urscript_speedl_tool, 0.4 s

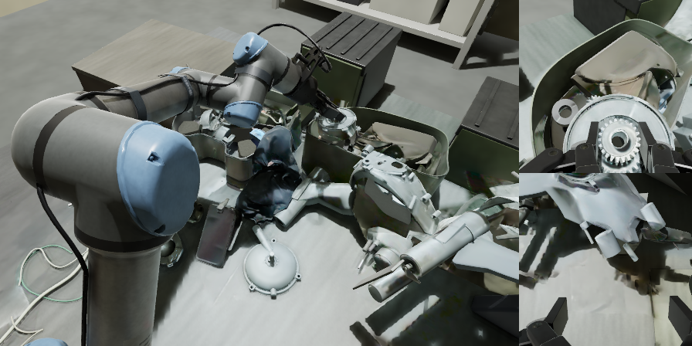R 455 410 -40, 27 88 38, 82 0 -57, 88. L 210 566 700, 77 63 9, 23 -13 -97, 36. Camera 822, 1 76 65, 100 -1 0

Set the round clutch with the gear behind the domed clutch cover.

speedl(in_tool([0.000, 0.000, 0.000, 0.00, 0.00, 0.00]), a=5) # right
rq_move(0) # right
speedl(in_tool([-0.114, 0.218, -0.118, 0.23, -0.08, 0.06]), a=5) # left
rq_move(255) # left
